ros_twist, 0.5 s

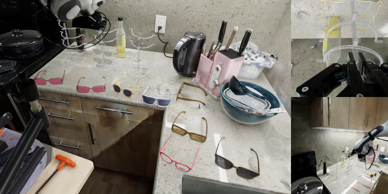R 772 -45 247, 66 4 -75, -8 100 -2, 11. Camera -165 -603 613, 75 22 -63, 32 -95 5

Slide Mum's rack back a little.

twist: {linear: {x: -0.001, y: -0.001, z: 0.000}, angular: {x: 0.00, y: -0.01, z: 0.00}}
gripper: {position: 0.034}
